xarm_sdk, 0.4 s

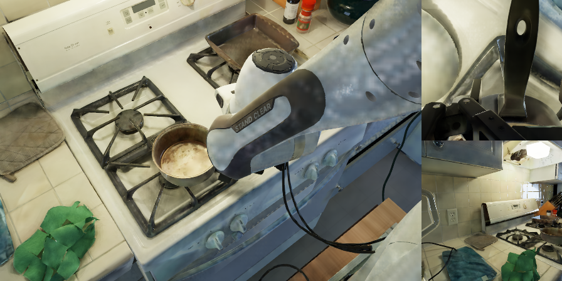R 391 6 71, 13 11 -99, -58 81 1, 74. Camera 58 296 784, 47 -34 -81, -59 -81 -1
arm.set_servo_cartesian([391.1, 5.7, 71.2, 179.5, 9.7, -144.5])
arm.set_gripper_position(712)

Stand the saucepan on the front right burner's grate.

arm.set_servo_cartesian([397.2, 2.8, 69.8, 180.2, 10.0, -143.2])
arm.set_gripper_position(200)
